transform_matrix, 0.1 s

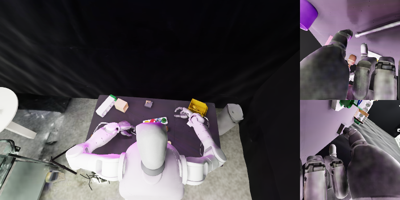R 505 -197 77, 2 82 -57, -96 18 22, 36, tips -46 -73 199, -45 -118 199, -25 -78 97, -4 -80 91, 14 -84 82. L 323 187 32, -22 -38 -90, 87 -49 0, 33, tips -44 81 194, -43 124 194, -22 83 95, -3 85 90, 15 90 78. Camera -93 -1 1357, 50 3 -87, 4 -100 -1
right matrix: -0.283 -0.959 0.025 0.505 -0.541 0.181 0.821 -0.197 -0.792 0.219 -0.570 0.077; gripper: 0.036; thumb: -0.046 -0.073 0.199; index: -0.045 -0.118 0.199; middle: -0.025 -0.078 0.097; ring: -0.004 -0.080 0.091; little: 0.014 -0.084 0.082
left matrix: 0.440 0.871 -0.216 0.323 0.784 -0.491 -0.381 0.187 -0.438 -0.002 -0.899 0.032; gripper: 0.033; thumb: -0.044 0.081 0.194; index: -0.043 0.124 0.194; middle: -0.022 0.083 0.095; ring: -0.003 0.085 0.090; little: 0.015 0.090 0.078

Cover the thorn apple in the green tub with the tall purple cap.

right matrix: -0.283 -0.959 0.023 0.505 -0.541 0.180 0.821 -0.197 -0.792 0.219 -0.570 0.077; gripper: 0.039; little: 0.014 -0.085 0.082
left matrix: 0.419 0.876 -0.239 0.297 0.740 -0.482 -0.469 0.157 -0.526 0.020 -0.850 0.037; gripper: 0.036
